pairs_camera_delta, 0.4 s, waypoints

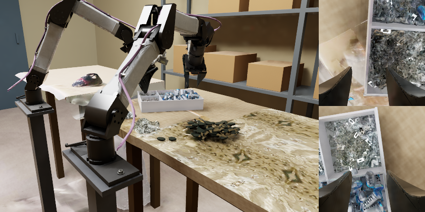R 138 -99 1074, -3 57 82, 100 1 3, 39. L -62 -74 1125, 45 84 30, 22 22 -95, 39. Camera 310, 0 -96 -29

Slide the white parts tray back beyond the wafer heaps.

R: position x=+8 y=-12 z=+13 rotation rx=+5.1 ry=-7.0 rz=-6.4 grip=-1 | L: position x=+0 y=+0 z=+0 grip=+1
